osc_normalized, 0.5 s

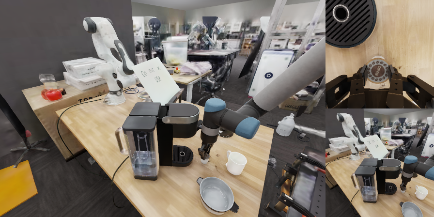R 500 158 55, 0 0 -100, 13 -99 0, 35. Camera 266 594 594, 69 -52 -50, -61 -79 -3

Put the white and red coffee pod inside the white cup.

[-0.126, -0.134, 0.402, 0.000, 0.000, -0.194, 1.00]
